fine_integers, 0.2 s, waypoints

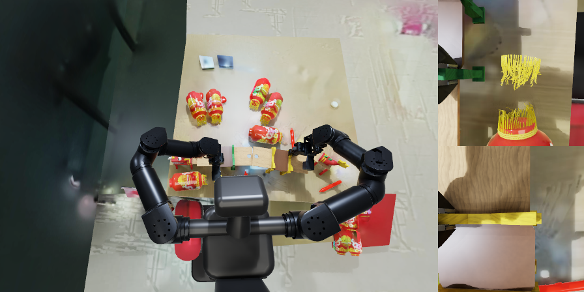R 371 -372 154, 5 29 -95, 15 94 30, 12. L 334 65 128, 0 0 -100, 2 100 0, 12. Camera 32 51 1326, 32 0 -95, -3 -100 -1
37066,-37232,15365,2385,30740,4691,1214,33404,6493,12822,302,31399,-69,1214

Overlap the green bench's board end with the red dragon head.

37064,-37205,15372,2380,30749,4675,0,33146,6634,12733,289,31426,-38,0
